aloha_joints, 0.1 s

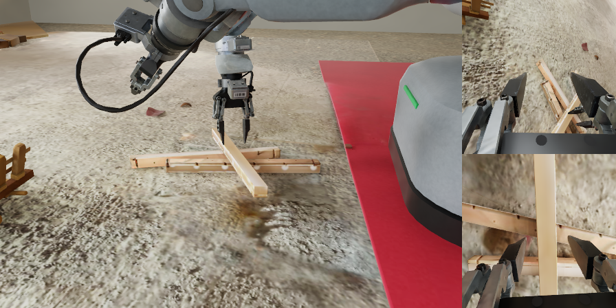R joints -8 63 -69 70 -3 -12 -51, 408 -89 69, -7 16 -98, 87 49 2, 54. L joints 62 -57 -19 -95 -61 43 7, 523 157 259, 60 -56 -57, -22 -80 56, 55. Camera 194 851 420, 21 -90 -37, -97 -23 0
[1.091, -0.995, -0.336, -1.651, -1.058, 0.754, 0.122, 0.54, -0.142, 1.092, -1.204, 1.215, -0.050, -0.212, -0.889, 0.53]

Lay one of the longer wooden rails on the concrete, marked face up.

[1.091, -0.995, -0.336, -1.651, -1.058, 0.754, 0.122, 0.54, -0.184, 1.137, -1.190, 1.114, -0.063, -0.183, -0.886, 0.54]
